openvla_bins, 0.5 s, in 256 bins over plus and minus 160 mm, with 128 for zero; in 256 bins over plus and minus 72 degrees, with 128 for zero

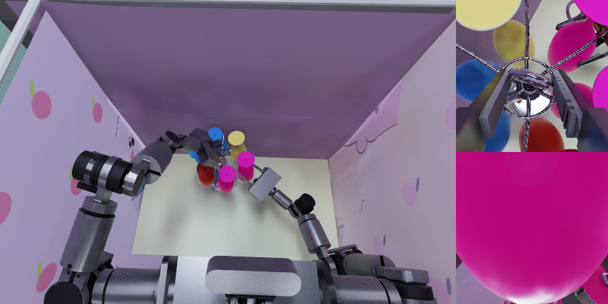R 81 77 1174, -75 -63 21, -66 68 -31, 71. L -30 -1 1083, 54 14 83, 39 83 -40, 29. Camera 1330, -1 -42 -91

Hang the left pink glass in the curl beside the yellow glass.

128 123 136 127 126 129 97 128 128 128 128 128 128 73
